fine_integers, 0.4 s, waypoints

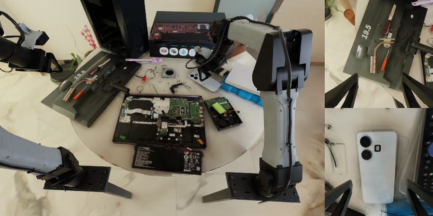R 480 -184 51, 11 14 -98, 74 -67 -1, 92. L 323 433 209, 49 -4 -87, -8 -100 0, 71. Camera -77 -2 556, 57 5 -82, 5 -100 -3
48004,-18353,5065,-27898,-12270,-2400,9157,32263,43335,20929,30164,-1190,7935,7073

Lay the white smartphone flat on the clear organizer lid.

48008,-18422,4584,-28056,-12265,-2515,9256,32288,43331,20935,30156,-1225,7926,7048
